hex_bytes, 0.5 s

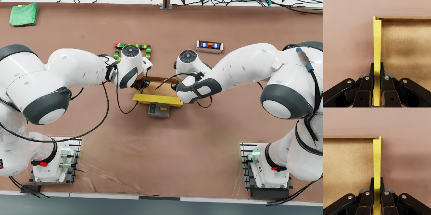R 109 1062 481, 2 100 0, 99 -2 -11, 10. L -136 1061 506, -1 100 0, 99 1 -10, 10. Camera 1094, -1 94 35, 100 1 0

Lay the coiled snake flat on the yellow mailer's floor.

80180E74D7F27F9802A958008017568057FF821A91
